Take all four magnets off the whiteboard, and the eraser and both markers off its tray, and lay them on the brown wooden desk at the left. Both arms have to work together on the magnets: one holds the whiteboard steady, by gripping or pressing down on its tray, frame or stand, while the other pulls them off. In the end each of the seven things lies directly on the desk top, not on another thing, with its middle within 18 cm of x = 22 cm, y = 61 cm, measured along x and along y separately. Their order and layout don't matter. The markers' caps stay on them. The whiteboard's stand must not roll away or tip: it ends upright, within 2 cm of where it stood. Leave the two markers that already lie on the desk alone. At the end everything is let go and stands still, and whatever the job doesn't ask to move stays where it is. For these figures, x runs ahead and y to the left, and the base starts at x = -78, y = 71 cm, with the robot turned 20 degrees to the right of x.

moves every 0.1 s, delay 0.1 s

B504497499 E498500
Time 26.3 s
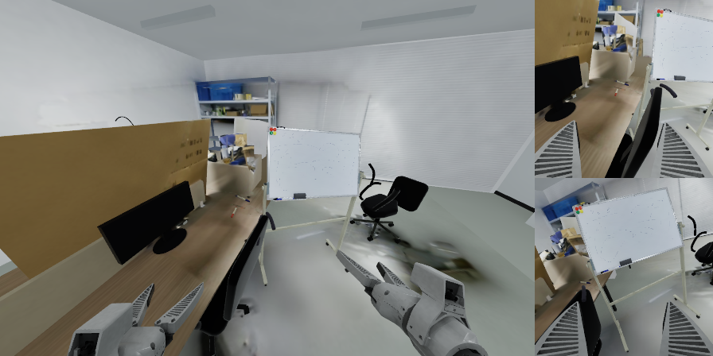C524 R567600331497535594595529492119e600549174 L440606315500537593600497501119e445532161 E500524

B508494500
B512491500
B515489500
B517487501
B518487501
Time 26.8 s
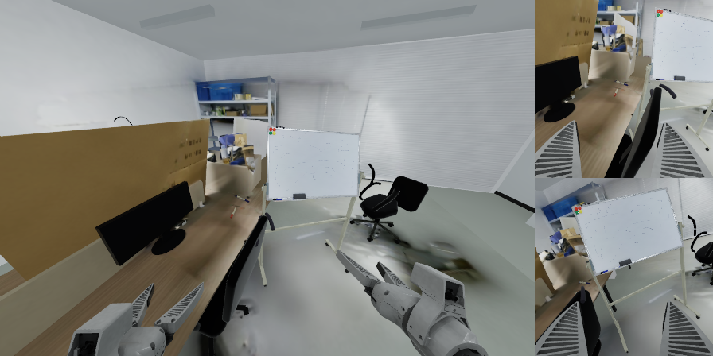C524 R568603332497535594595529492119e601552175 L441608316500537593600497501119e446534162 E500524

B518486501
B519486501
B519486501
B519486501
B518486501
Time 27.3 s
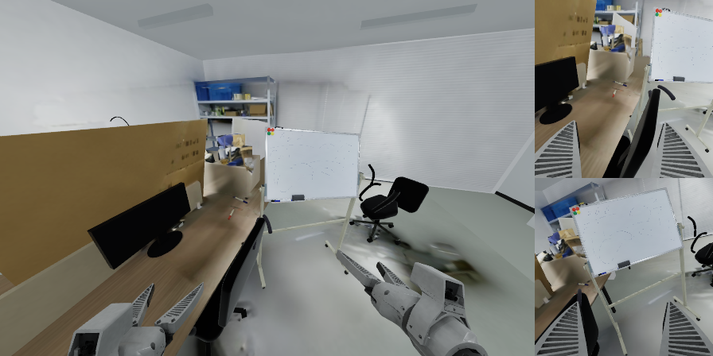C524 R567602330498535594595529491119e599551172 L440608315501537593600497500119e443534161 E500524

B518486501
B518486501
B518486501
B518486502
B519486502
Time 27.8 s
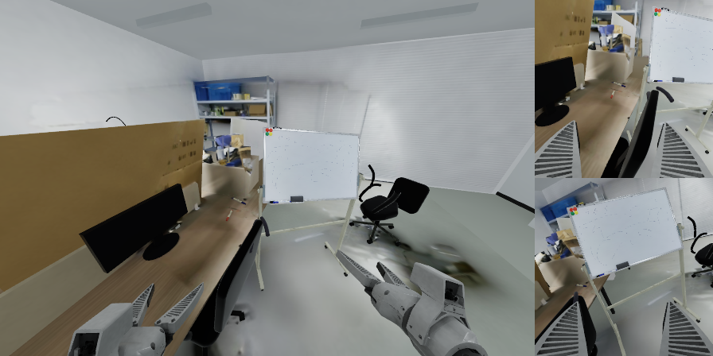C525 R568602332496535594596529494119e603551175 L441608314499537593600497502119e448534160 E500524

B519486502
B519486502
B518486501
B518487501
B518487502
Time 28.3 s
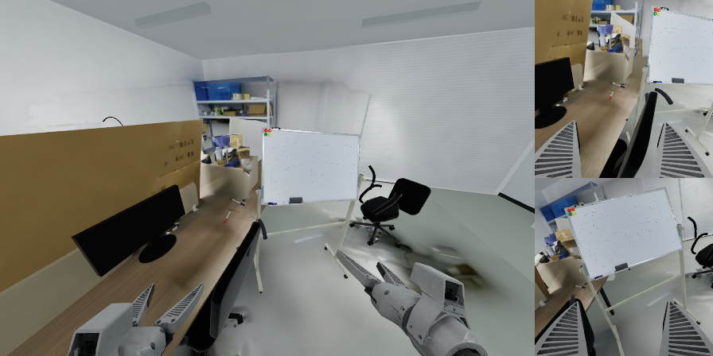C524 R569602332497535594595529493119e603551175 L442608315500537593600497501119e447534162 E500524

B518487502
B518486502
B518486501
B518486501
B519486502
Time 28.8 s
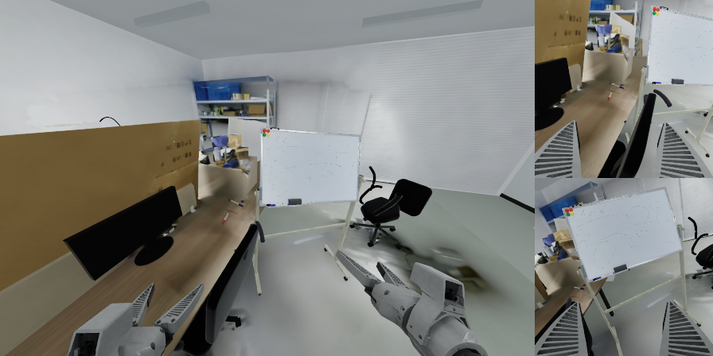C525 R568606330496535594596529493119e603555173 L442612313500537593600497501119e447538159 E500524

B519486502
B519486502
B518486501
B518486501
B518486502
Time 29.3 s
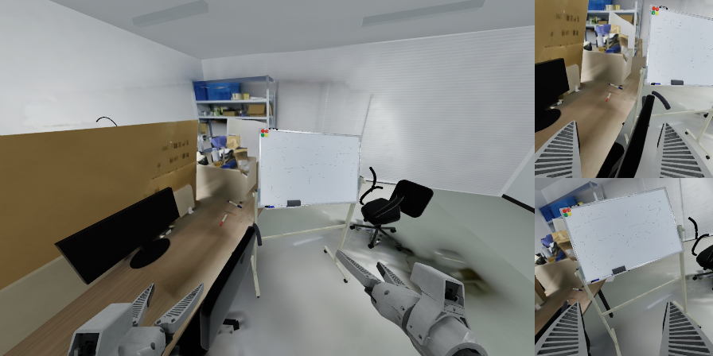C524 R569603332497535594595529493119e604552175 L443609315500537593600497501119e448535162 E500524

B518486502
B518486502
B519486501
B519487501
B519487502
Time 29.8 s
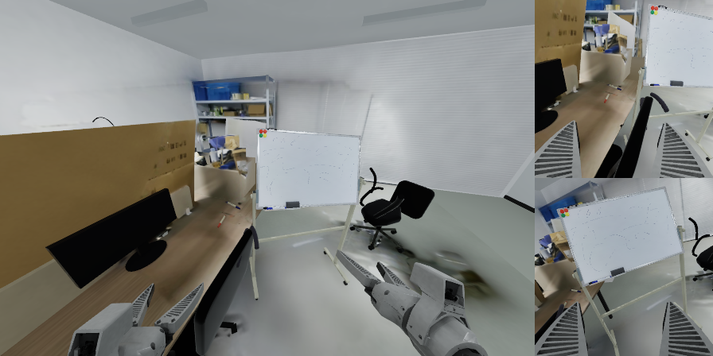C523 R567601333496535594596529493119e602550176 L441607316500537593600497501119e446532162 E500524

B518487502
B518486502
B518486501
B518486501
B518486501
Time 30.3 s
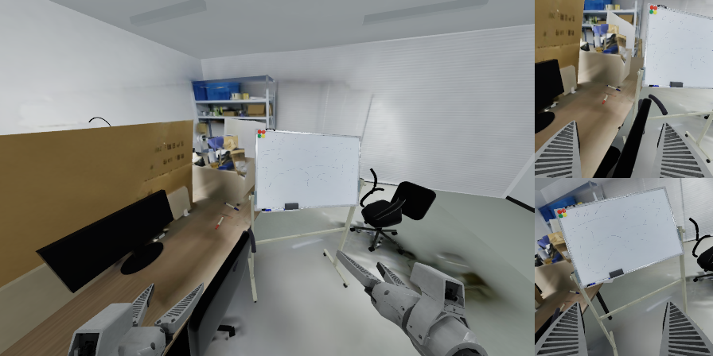C524 R570601334497535594595529492119e603550177 L443607318500537593600497501119e447533164 E500524

B518486502
B518486502
B518486502
B519486502
B519486501
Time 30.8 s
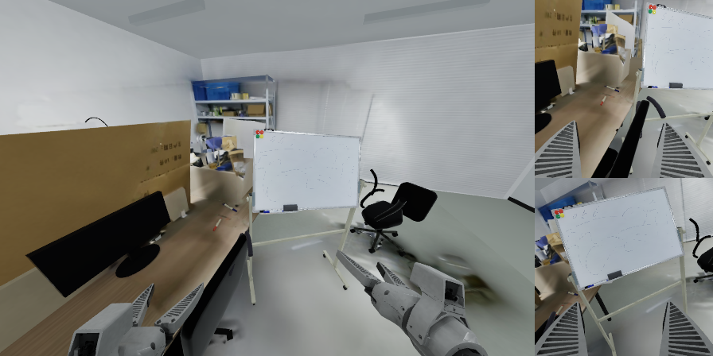C524 R568603331497535594595529492119e602552174 L441609315500537593600497501119e446535161 E500524

B519486501
B519486501
B518486502
B518486502
B518487502
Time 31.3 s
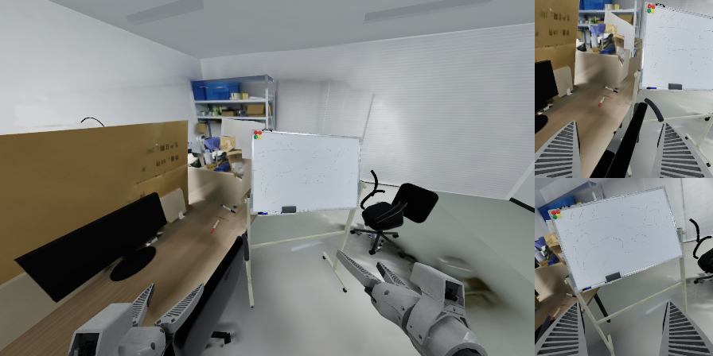C524 R567602331496535594596529493119e602551174 L440608313499537593600497502119e446534159 E500524

B518487502
B518487501
B518486501
B518486502
B519486502
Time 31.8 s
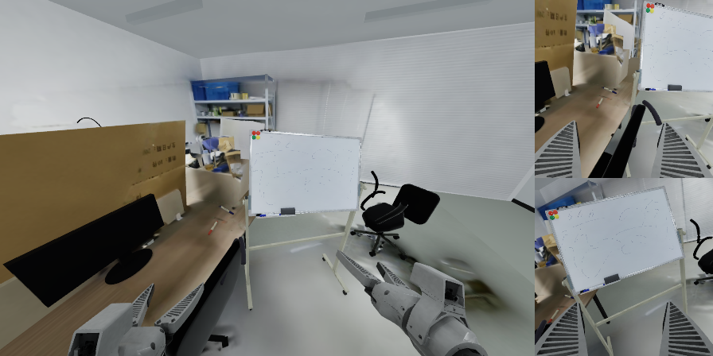C524 R569605328497535594595529492119e602554171 L442611312500537593600497501119e446537158 E500524

B519486502
B519486501
B518486501
B518486502
B518486502
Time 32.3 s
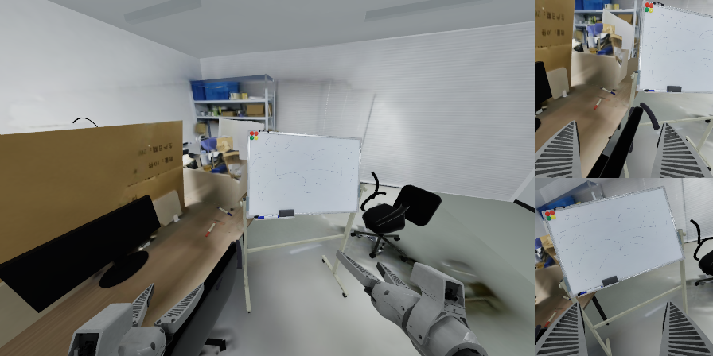C524 R564600331498535594595529492119e596549173 L437606315501537593600497500119e440532162 E500524

B518486501
B518486501
B518486502
B518486502
B518486502
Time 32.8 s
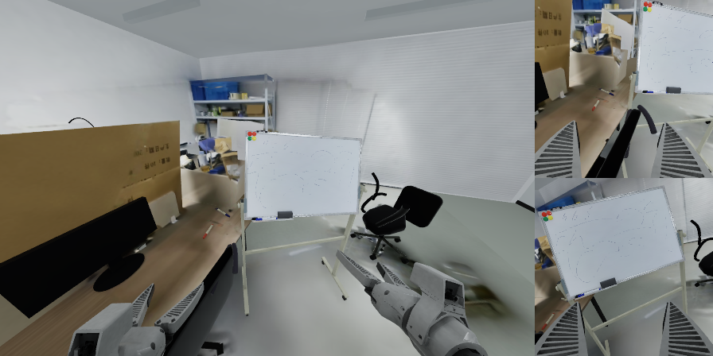C524 R570603333497535594595529492119e603552176 L443608317501537593600497500119e447534163 E500524

B519486501
B519486501
B519487502
B518486502
B518486502
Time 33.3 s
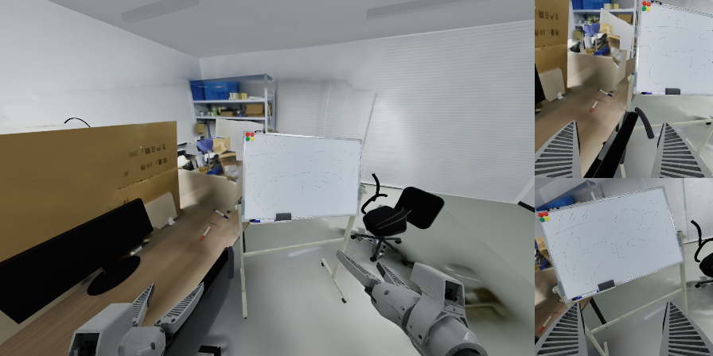C524 R569600332497535594595529493119e603549174 L442606315500537593600497501119e447532161 E500524

B518486501
B518486501
B518486502
B518486502
B518486502
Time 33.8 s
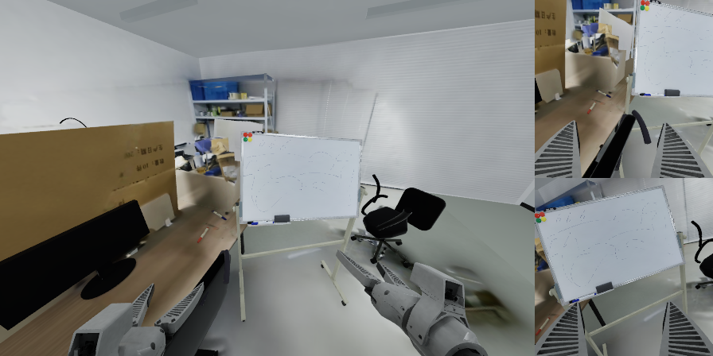C524 R569603330496535594596529493119e603552172 L442609313500537593600497501119e447535159 E500524

B519486502
B519487501
B519487501
B518486501
B518486502
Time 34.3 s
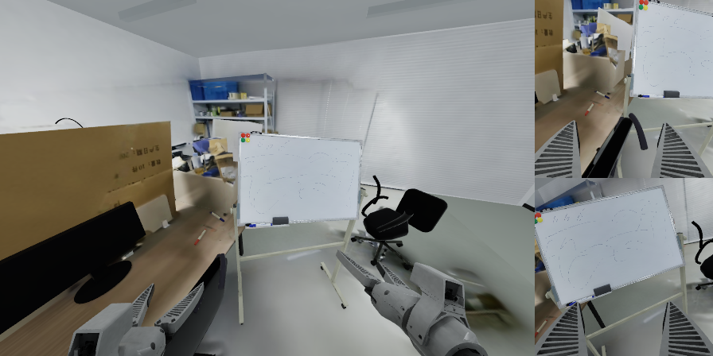C525 R568604331497535594595529492119e601553174 L441610315500537593600497501119e445536161 E500524

B518486502
B518486502
B518486501
B518486501
B518486502
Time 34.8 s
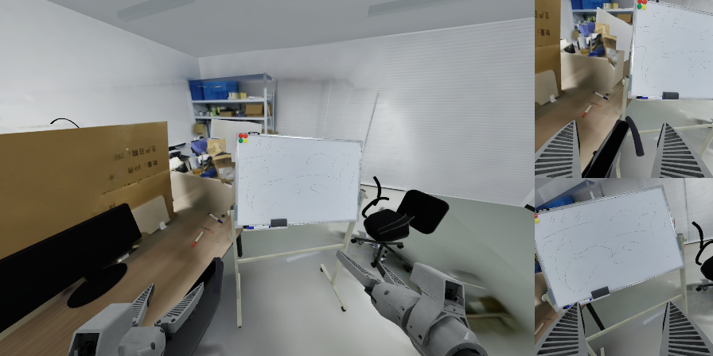C524 R570602332496535594596529493119e605551175 L443608315500537593600497502119e449534161 E500524

B519486502
B519486502
B519486501
B519486501
B518486502
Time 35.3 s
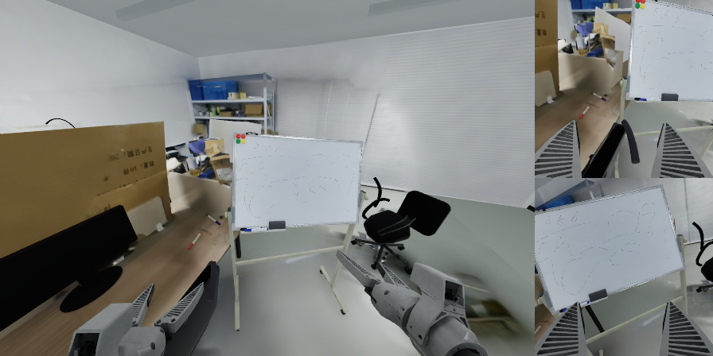C525 R568603331497535594595529493119e602552173 L441609314500537593600497501119e447535160 E500524

B518486502
B518486502
B518487501
B518487501
B518487502
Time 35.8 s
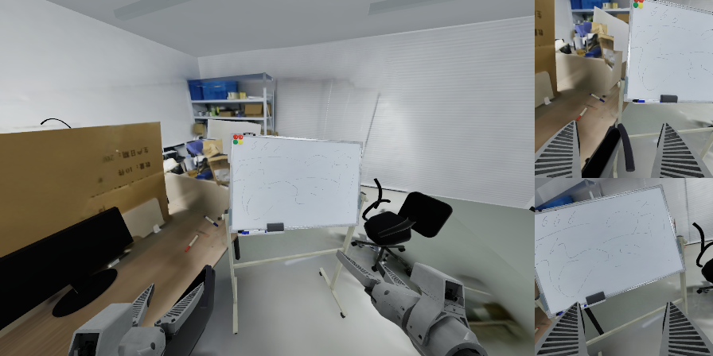C524 R568598331497535594595529492119e601547174 L441604315500537593600497501119e446529161 E500524

B518486502
B518486502
B518486501
B518486501
B518486501
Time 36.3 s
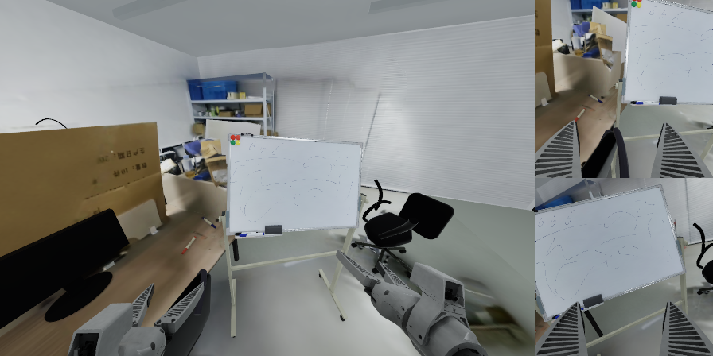C525 R567604331498535594595529491119e599553173 L440610316502537593600497499119e443536162 E500524

B519486502
B519486502
B519486502
B518486501
B518486501
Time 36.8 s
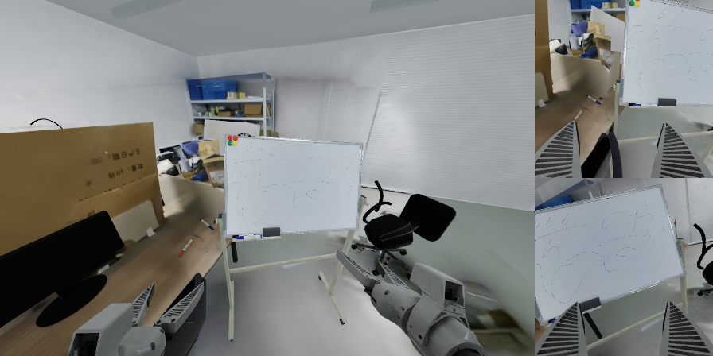C525 R568605332496535594596529493119e603554175 L441610314499537593600497502119e447536160 E500524

B518486502
B518486502
B518486502
B518486501
B518486501
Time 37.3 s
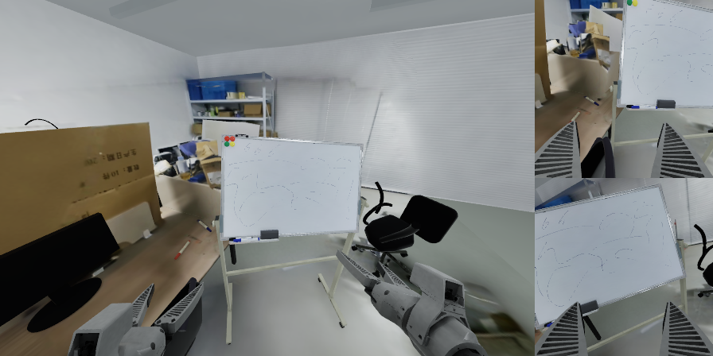C524 R568602330497535594595529493119e602551173 L442608314500537593600497501119e447533160 E500524

B518486501
B518486502
B519486502
B519486502
B519486501
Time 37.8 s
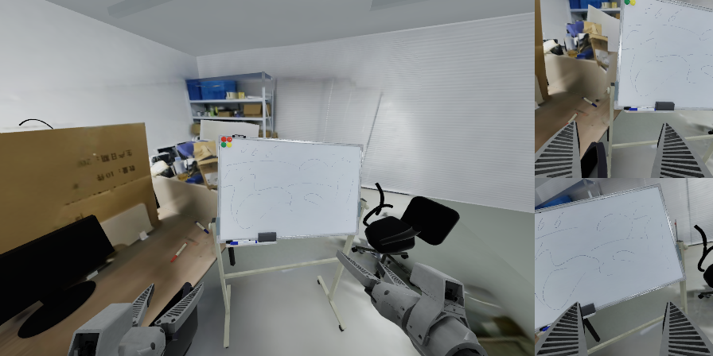C525 R570608330497535594595529493119e604557173 L443614313500537593600497501119e448540159 E500524

B518486501
B518486502
B518486502
B518486502
B518486502
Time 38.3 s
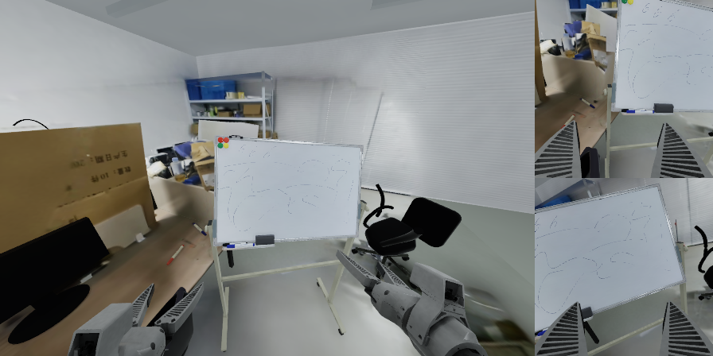C525 R569608330497535594595529493119e602557172 L442613313500537593600497501119e447539159 E500524

B518486501
B518486501
B518487501
B519487502
B515489502
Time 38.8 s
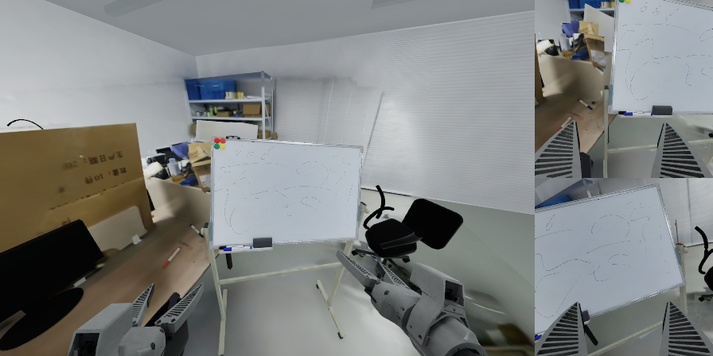C524 R566604329498535594595529492119e599552172 L439609314501537593600497500119e443535160 E500524

B511492501
B507495501
hold
hold
hold
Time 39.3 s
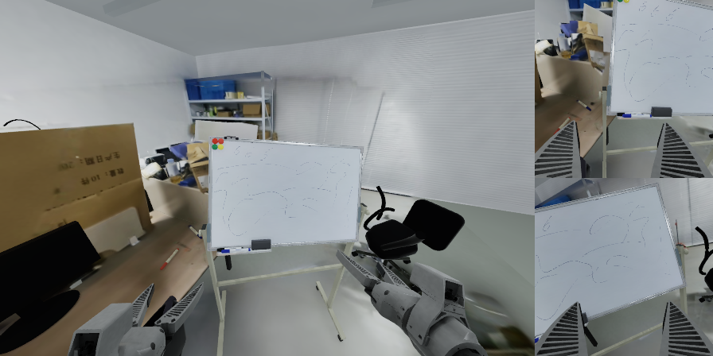C524 R569602329497535594595529493119e603551171 L443608312500537593600497501119e448534158 E501525

hold
E560559
E560559
E523524
hold
hold
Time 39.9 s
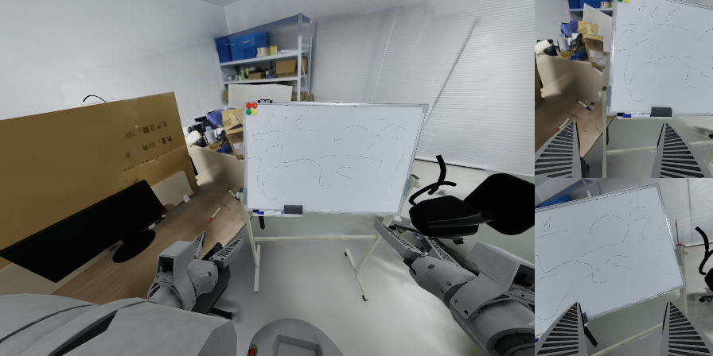C535 R583603318515535593592529474119e586552157 L455609326518537591598497482119e430536174 E512536

L504502504500501500500
L507505508499502499500
L509506510499503499500e483520506
L510505511499503499500e481521508
L511505511499503499500
L510504511499503499500
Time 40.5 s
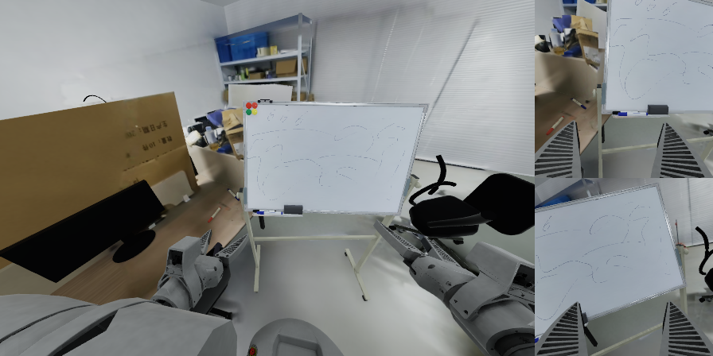C535 R583603318515535593592529474119e586552157 L459612330521539590598496478119e425543176 E512536

L509504511499503499500
L508503508
L508503508499503499500
L509505509499503498500
L511504511499503498500
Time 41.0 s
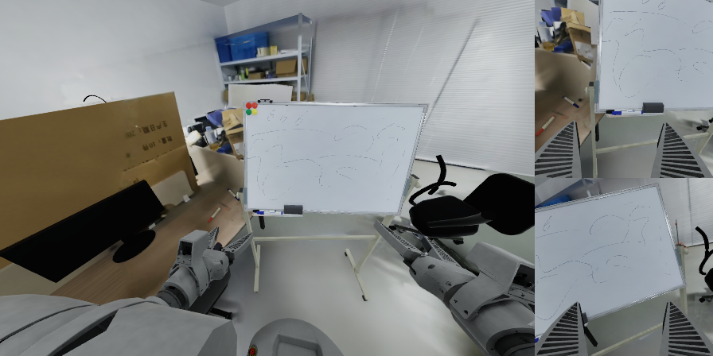C535 R583603318515535593592529474119e586552157 L462615334526541588596494474119e422554180 E512536

L510506511499503499500e487523514
L510506511499503499500e486522515
L510507510499503499500
L509507510499503499500
L506505508
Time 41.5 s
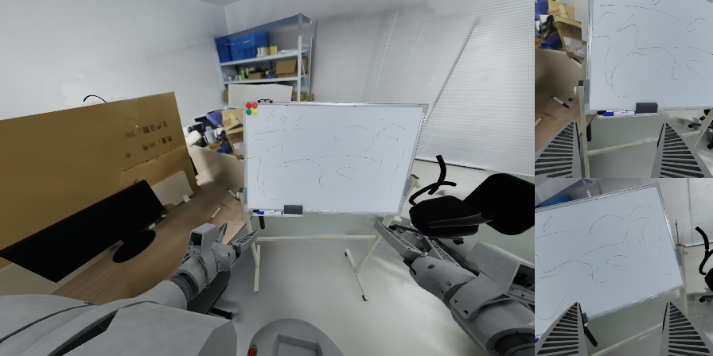C535 R583603318515535593592529474119e586552157 L467618339531542585595492469119e418565186 E512536

L507505508499502499500
L509507509498502499500
L509507510498503499500
L509507510499503499500e490518518
L509507510e490516518
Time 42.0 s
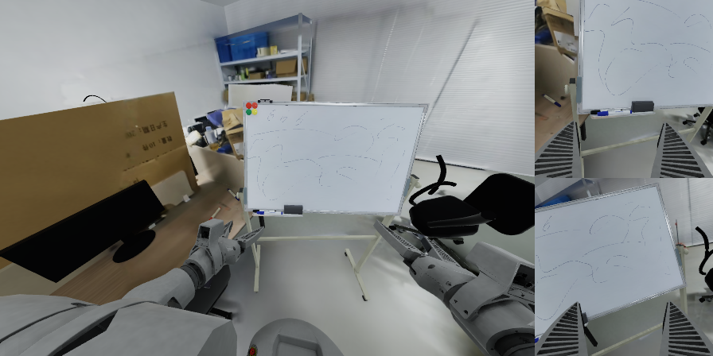C535 R583603318515535593592529474119e586552157 L471621344535543583593490466119e416574193 E512536

L509507510499502500500
L511507510498503499500
L507505508
L507505508
L509507508499502499500
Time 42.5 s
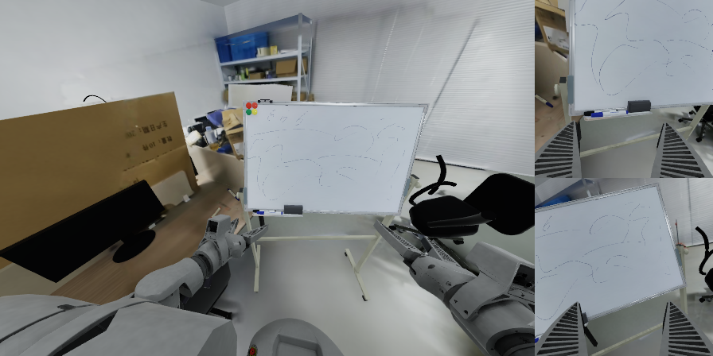C535 R583603318515535593592529474119e586552157 L475624348538544581592488463119e413582201 E512536

L509508510
L509507510
L509508509499501500500
L508508510e496512518
L509507510499501500500
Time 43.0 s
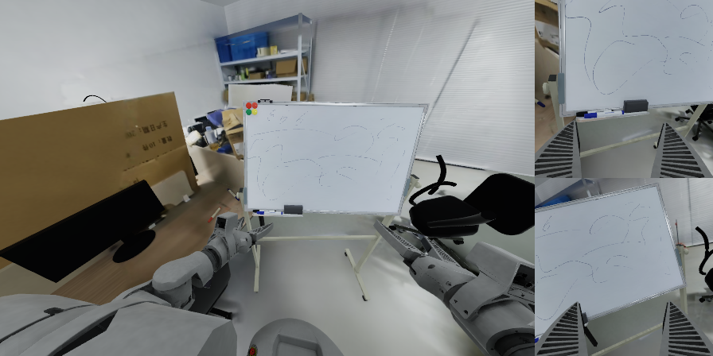C535 R583603318515535593592529474119e586552157 L480628354540545580591488462119e413589208 E512536

L508506507
L508506507
L509508508
L509508509
L508508510
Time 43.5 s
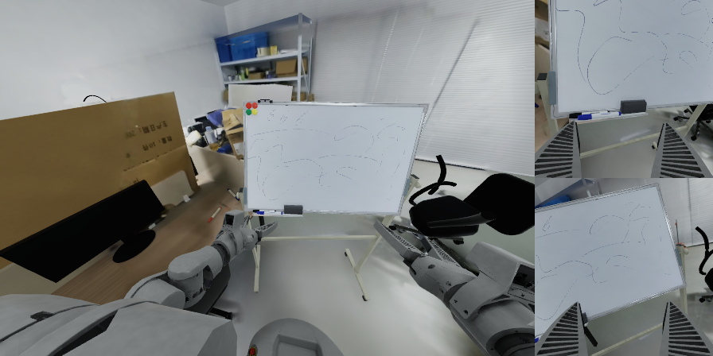C535 R583603318515535593592529474119e586552157 L484630357541546579591486460119e413593214 E512536

L508508510
L507508510500499501500
L507508509
L506507507
L506507508500499501500
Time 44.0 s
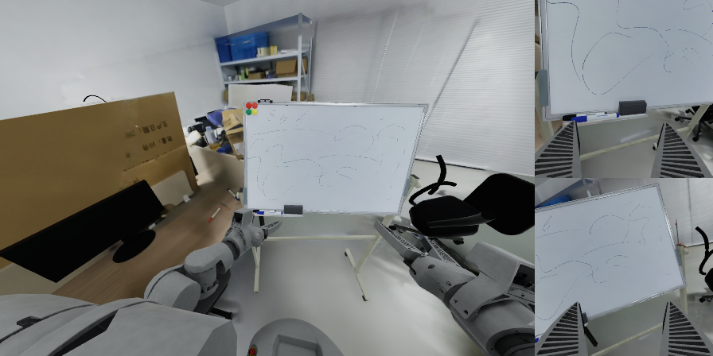C535 R583603318515535593592529474119e586552157 L489634361540546579591487461119e415598221 E512536

L507507509500498502500
L508508509
L508508509500498501500
L508508510
L508507510501498501500
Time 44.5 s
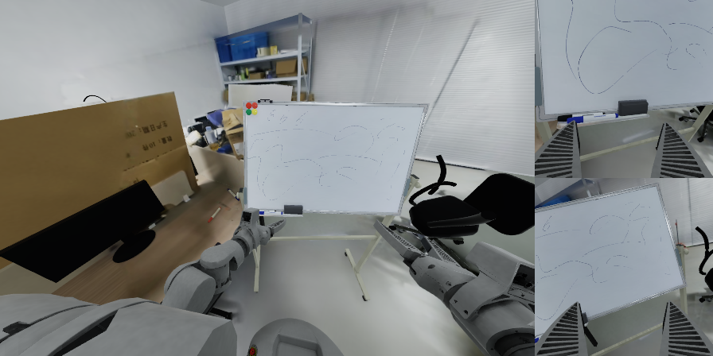C535 R583603318515535593592529474119e586552157 L493638365538547580592489463119e418602226 E512536

L508507510
L506504508501498501500
L506504509501497501500
L508505509501497501500
L509505510501497501500
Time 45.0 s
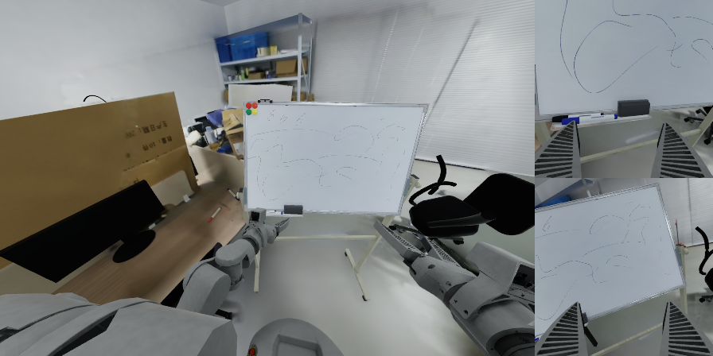C535 R583603318515535593592529474119e586552157 L497641369534547581594491466119e423605230 E512536

L509505511502497501500
L509505511502497501500
L509506510501496501500
L509506510501496501500
L507503508
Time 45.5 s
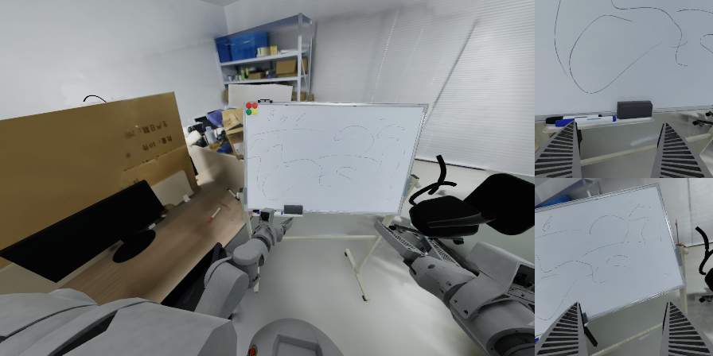C535 R583603318515535593592529474119e586552157 L502645373528547584596494471119e428609234 E512536

L507503508502498501500
L508505509502497502500
L510507509502496501500
L510505510502496501500
L510506510501497501500
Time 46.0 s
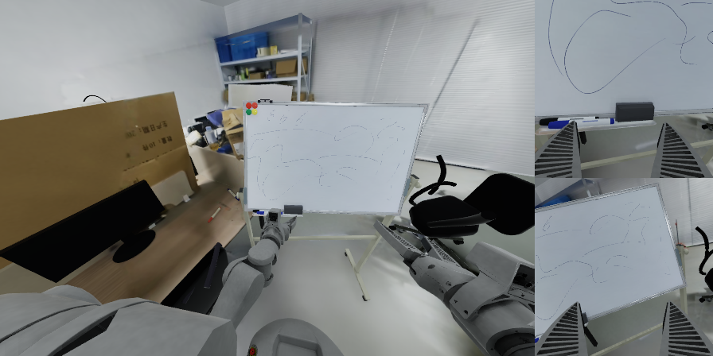C535 R583603318515535593592529474119e586552157 L506649377522545586597497477119e435611238 E512536

L510505510501497501500
L510505510502496501500
L508503508502497501500
L508503508501497501500
L509504508502497501500
